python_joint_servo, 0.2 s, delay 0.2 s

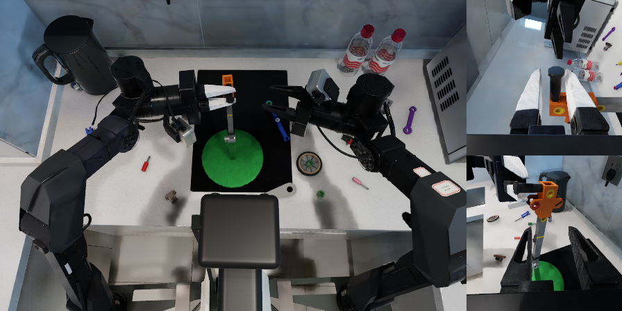R joints 16 87 -70 -17 48 -14, 388 -108 361, 40 91 -10, 91 -41 -2, 35. L joints -31 105 -94 -15 -57 91, 386 -16 387, 7 -100 1, -20 -2 -98, 20. Camera 74 -20 929, 32 0 -95, -4 -100 -1
right.servo_j([0.279, 1.520, -1.217, -0.289, 0.839, -0.250])
right.gripper.move(0.035)
left.servo_j([-0.535, 1.828, -1.639, -0.268, -0.993, 1.585])
left.gripper.move(0.020)

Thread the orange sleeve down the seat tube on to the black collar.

left.servo_j([-0.534, 1.831, -1.626, -0.267, -0.995, 1.588])
left.gripper.move(0.000)
